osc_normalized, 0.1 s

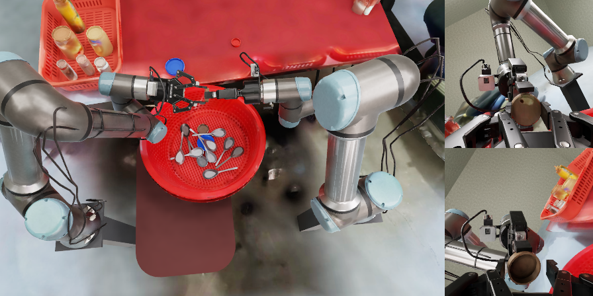R 349 2 247, 7 99 -11, 49 -13 -86, 60. L 350 18 250, -15 -98 -12, -85 19 -50, 44. Camera -151 -7 1116, 34 -2 -94, -9 -100 -1

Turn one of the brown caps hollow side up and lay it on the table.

[-0.004, -0.005, 0.003, 0.000, 0.000, 0.000, 0.52, 0.000, 0.000, 0.000, 0.000, 0.000, 0.000, 0.92]
